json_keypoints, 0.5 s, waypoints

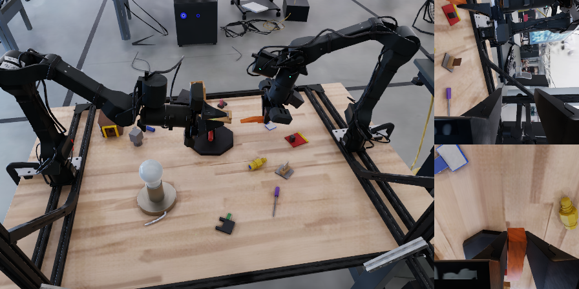R 78 -174 114, 5 27 -96, -100 4 -4, 16. L -48 -8 231, -4 -98 -17, -16 -16 97, 30. Camera -659 95 726, 72 -11 -69, -15 -99 0
{"right": {"points": [72.4, -206.8, 229.4, 95.7, -174.8, 114.7, 60.1, -173.4, 113.4]}, "left": {"points": [-43.3, 110.2, 251.5, -51.9, -12.0, 255.2, -43.7, -3.7, 206.2]}}

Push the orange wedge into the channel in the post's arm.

{"right": {"points": [85.1, -204.8, 221.1, 100.8, -175.0, 105.5, 81.0, -172.3, 105.3]}, "left": {"points": [-44.1, 110.1, 251.9, -51.7, -12.2, 255.7, -44.1, -3.7, 206.2]}}
